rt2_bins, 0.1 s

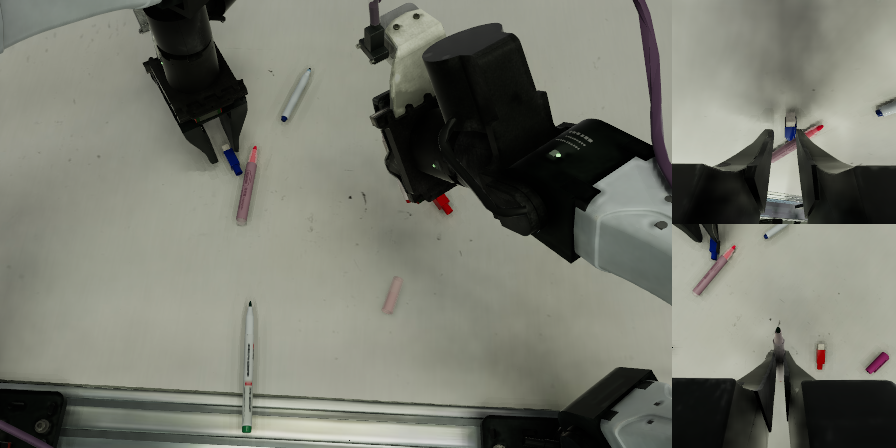R 257 -111 132, 60 46 -66, 60 -80 -1, 8. L 333 91 28, -1 0 -100, 52 -85 -1, 25. Camera -99 -65 704, 44 2 -90, 5 -100 1

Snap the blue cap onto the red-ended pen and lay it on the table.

0 128 128 128 128 128 128 255 128 128 126 128 128 128 183
